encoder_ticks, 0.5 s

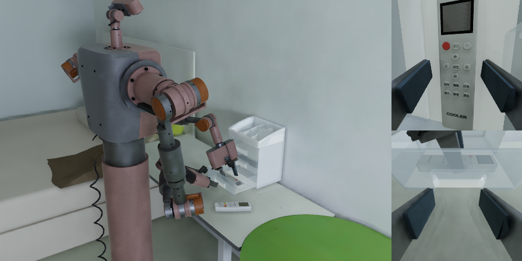R joints 103 -96 -149 -83 -46 68 70, 391 -42 41, 86 -3 -50, -3 -100 0, 52. L joints -119 -106 153 -65 -15 73 30, 500 -46 38, 21 -26 -94, -97 4 -23, 57. Camera -546 -1219 837, 55 76 -34, 81 -59 0
3224,958,355,1099,1525,2824,2845,52,692,847,3788,1304,1876,2882,2393,57

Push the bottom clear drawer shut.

3226,957,358,1101,1527,2826,2841,52,685,850,3789,1238,1873,2947,2374,54
